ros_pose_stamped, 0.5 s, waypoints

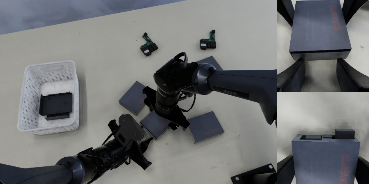R 265 -110 25, -3 2 -100, -88 -47 2, 74. L 227 -38 14, 33 -72 -62, -90 -43 2, 40. Camera 66 21 620, 45 -12 -88, -25 -97 0
right_pose: {position: {x: 0.2653, y: -0.1096, z: 0.0247}, orientation: {x: 0.858, y: -0.514, z: -0.018, w: 0.001}}
right_gripper: {position: 0.0737}
left_pose: {position: {x: 0.2269, y: -0.0382, z: 0.0144}, orientation: {x: 0.763, y: -0.476, z: 0.364, w: 0.241}}
left_gripper: {position: 0.0401}

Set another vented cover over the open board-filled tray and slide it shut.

right_pose: {position: {x: 0.2658, y: -0.1027, z: 0.0267}, orientation: {x: 0.860, y: -0.510, z: -0.024, w: -0.007}}
right_gripper: {position: 0.0872}
left_pose: {position: {x: 0.2260, y: -0.0382, z: 0.0265}, orientation: {x: 0.759, y: -0.474, z: 0.372, w: 0.246}}
left_gripper: {position: 0.0399}
